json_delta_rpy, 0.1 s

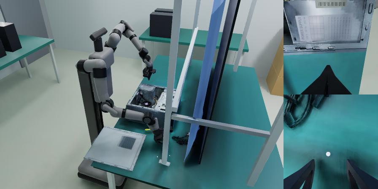R 547 -167 23, 49 12 -86, 27 -96 2, 47. L 259 324 216, -2 0 -100, -100 -1 2, 0. Camera 774 -1207 1153, -29 77 -56, 93 36 0

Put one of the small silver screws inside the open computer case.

{"right": {"grip": 0.51}}
